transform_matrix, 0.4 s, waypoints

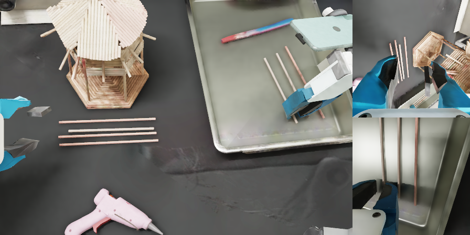R 279 -340 20, 10 18 -98, 15 -98 -17, 15. L 267 143 128, 48 -38 -79, 82 -12 56, 28. Camera 5 32 697, 39 -18 -90, -19 -98 11
right matrix: 0.984 0.145 0.099 0.279 0.126 -0.975 0.182 -0.340 0.123 -0.167 -0.978 0.020; gripper: 0.015
left matrix: 0.303 0.821 0.484 0.267 0.918 -0.116 -0.378 0.143 -0.254 0.559 -0.789 0.128; gripper: 0.028

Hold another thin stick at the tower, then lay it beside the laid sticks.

right matrix: 0.984 0.150 0.100 0.277 0.132 -0.977 0.167 -0.342 0.122 -0.151 -0.981 0.004
left matrix: 0.303 0.820 0.485 0.267 0.919 -0.117 -0.377 0.143 -0.253 0.560 -0.789 0.128
